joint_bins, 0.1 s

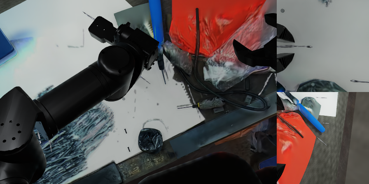R joints 24 -15 -30 -153 -7 70 38, 374 -335 183, 79 21 -57, 27 -96 1, 94. L joints -70 6 -98 -75 162 -15 75, 424 -69 12, 0 0 -100, 53 -85 0, 22. Camera 141 44 1071, 21 -9 -97, -39 -92 0

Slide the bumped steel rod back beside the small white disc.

128 128 128 128 128 128 128 255 129 128 131 128 126 128 130 60
